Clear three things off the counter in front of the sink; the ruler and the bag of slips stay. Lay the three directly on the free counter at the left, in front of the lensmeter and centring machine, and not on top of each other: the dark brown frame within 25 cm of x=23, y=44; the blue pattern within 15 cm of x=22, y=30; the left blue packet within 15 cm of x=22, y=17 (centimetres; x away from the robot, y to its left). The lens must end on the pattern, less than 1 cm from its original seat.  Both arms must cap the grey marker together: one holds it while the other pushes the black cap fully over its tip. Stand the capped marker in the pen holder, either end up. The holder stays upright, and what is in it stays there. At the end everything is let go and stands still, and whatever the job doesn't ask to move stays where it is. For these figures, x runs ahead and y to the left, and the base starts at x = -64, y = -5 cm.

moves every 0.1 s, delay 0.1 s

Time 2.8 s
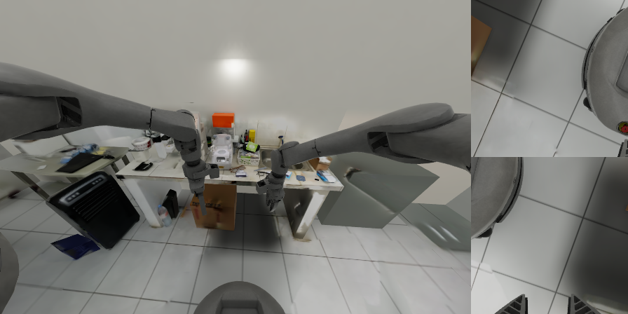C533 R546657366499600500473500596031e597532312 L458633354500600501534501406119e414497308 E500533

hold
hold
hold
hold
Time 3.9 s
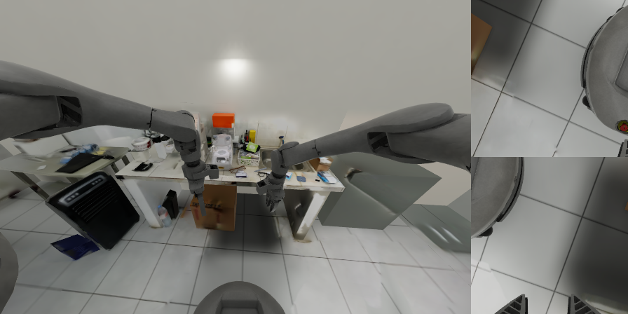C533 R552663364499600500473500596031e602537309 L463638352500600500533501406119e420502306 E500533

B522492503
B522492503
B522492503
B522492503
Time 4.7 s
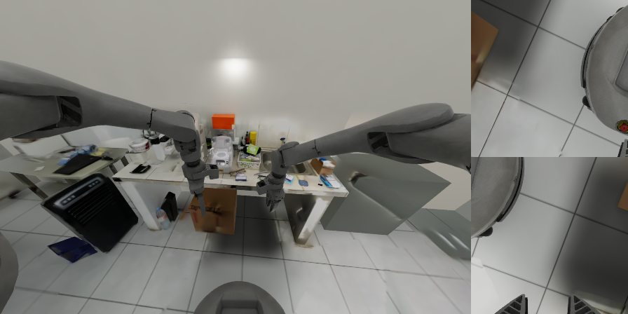C533 R547663366499600500474500596031e597538311 L458639355500600500533501405119e415502309 E500533

B521492503
B522492503
B522492503
B522492503
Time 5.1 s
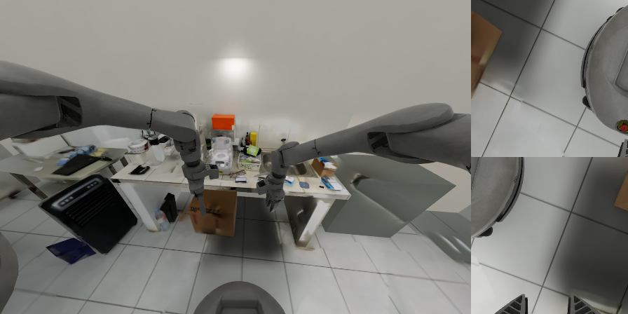C533 R549662367499600500473500596031e599536312 L460637355500600500533501406119e417501310 E500533

B522492503
B522492503
B522492502
B521492502
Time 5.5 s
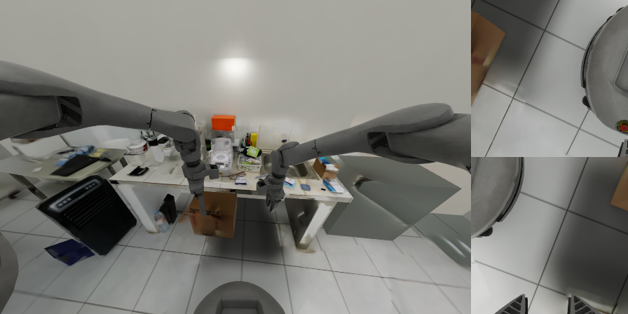C533 R551659366499600500473500596031e601533311 L462634354500600500533501406119e419498309 E500533

B521492503
B521492503
B521492503
B522491503
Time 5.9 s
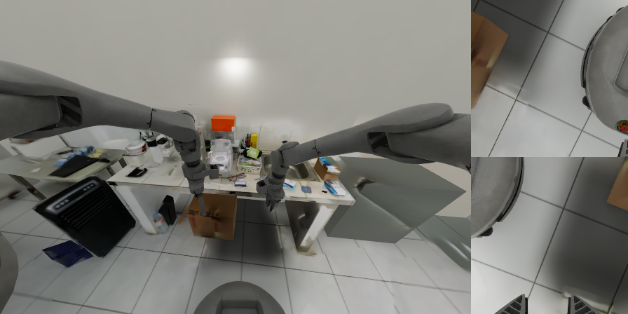C534 R550659366499600500474500596031e600533311 L461634355500600500533501405119e418498310 E500533

B522491503
B522491503
B522492503
B522492503
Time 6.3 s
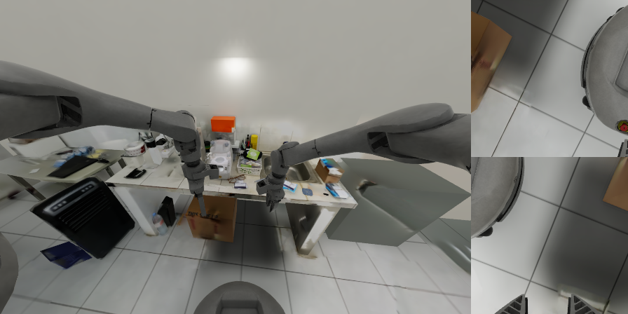C533 R547661368499600500474500597031e597535313 L458636357500600500532501405119e414500311 E500533

B521492503
B521492503
B521492503
B521492503
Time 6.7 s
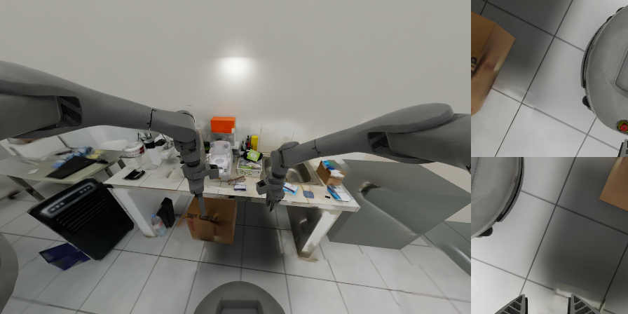C535 R547665367499600500473500596031e597539313 L458640355500600500533501406119e415504310 E500533

B522492503
B522492503
B522492503
B522492503
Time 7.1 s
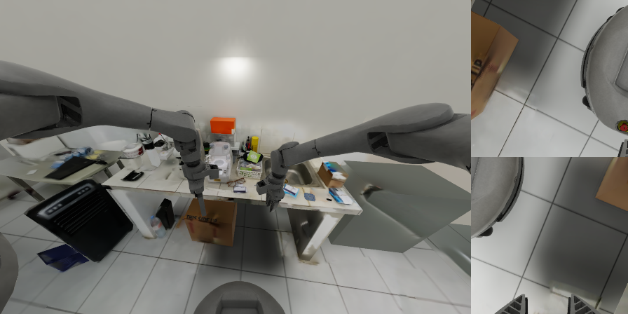C533 R548662370499600500473500596031e598537315 L460638358500600500533501406119e416501312 E500533

B521492503
B521491503
B521491502
B521491502
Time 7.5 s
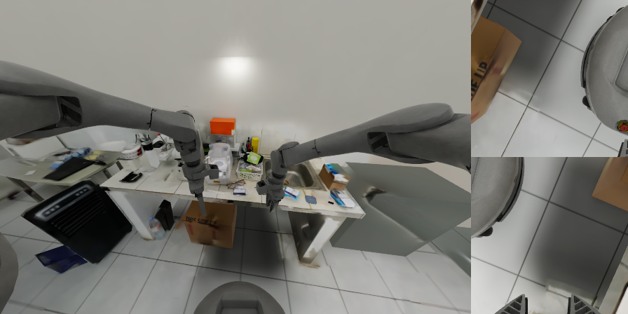C533 R551660367499600500472500596031e601534313 L462635354500600500534501406119e419499308 E500533

B522492503
B522492503
B522492503
B522492503
